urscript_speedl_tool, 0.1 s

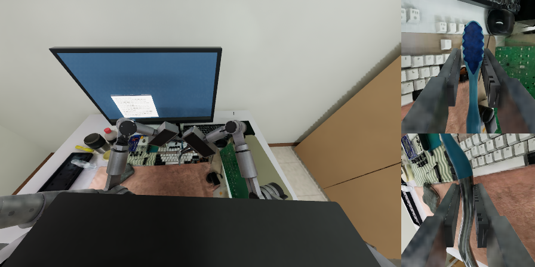R -90 524 326, -69 72 10, 68 69 -25, 11. L -98 535 404, 67 70 24, 71 -70 4, 16. Base. Head 0 50. Camera 666, 1 75 66, 100 -1 0

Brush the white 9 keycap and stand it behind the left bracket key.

speedl(in_tool([-0.022, 0.003, -0.002, -0.02, 0.01, 0.02]), a=5) # right
rq_move(255) # right
speedl(in_tool([0.000, 0.000, 0.000, 0.00, 0.00, 0.00]), a=5) # left
rq_move(254) # left
set_base([0.000, 0.000, 0.00])
set_head([0.00, 0.00])
